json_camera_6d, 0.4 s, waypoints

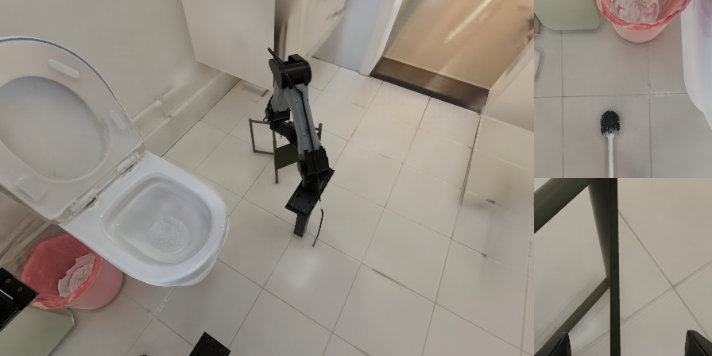R 162 -172 1233, 68 23 69, 43 64 -64, 52. L -433 223 433, -39 30 87, 53 -70 48, 98. Camera 1166, 0 -55 -84
{"right": {"position": [0.162, -0.172, 1.233], "rotation": [0.588, -0.734, -0.340, 0.431, 0.640, -0.636], "gripper": 0.052}, "left": {"position": [-0.433, 0.223, 0.433], "rotation": [-0.751, -0.650, -0.118, 0.530, -0.699, 0.481], "gripper": 0.098}}

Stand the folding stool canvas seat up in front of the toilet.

{"right": {"position": [0.172, -0.172, 1.244], "rotation": [0.587, -0.731, -0.347, 0.435, 0.647, -0.626], "gripper": 0.052}, "left": {"position": [-0.433, 0.223, 0.433], "rotation": [-0.751, -0.650, -0.118, 0.530, -0.699, 0.480], "gripper": 0.098}}
